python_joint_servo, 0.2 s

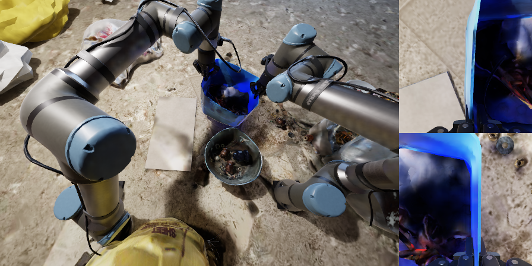R joints -57 -94 -107 -68 92 44, 487 -307 184, 0 2 -100, -19 -98 -2, 7. L joints -122 -129 -52 -90 89 -8, 569 -37 229, -1 -2 -100, -39 -92 2, 7. Camera 72 -2 761, 34 0 -94, 0 -100 0
right.servo_j([-0.992, -1.647, -1.872, -1.187, 1.614, 0.762])
right.gripper.move(0.007)
left.servo_j([-2.121, -2.248, -0.913, -1.579, 1.556, -0.148])
left.gripper.move(0.007)

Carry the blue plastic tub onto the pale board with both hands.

right.servo_j([-0.992, -1.644, -1.867, -1.189, 1.615, 0.762])
right.gripper.move(0.000)
left.servo_j([-2.121, -2.243, -0.911, -1.579, 1.555, -0.147])
left.gripper.move(0.000)
